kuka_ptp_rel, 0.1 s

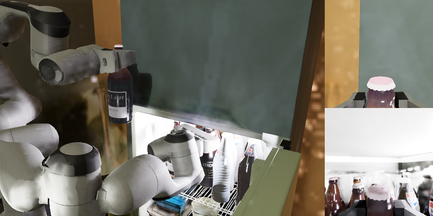R joints 100 -90 -96 -115 158 154 156, 688 -204 269, 98 17 5, 17 -99 -1, 28. L joints -34 -21 -30 -128 83 86 -65, 352 -126 594, 82 57 8, 57 -82 0, 33. Camera 84 -994 684, 43 85 -31, 89 -45 0

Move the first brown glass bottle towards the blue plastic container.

R: PTP_REL {A1 -0.01, A2 -0.04, A3 -0.03, A4 0.02, A5 0.01, A6 0.04, A7 -0.06}
R: GRIP(0.0)
L: GRIP(0.0)
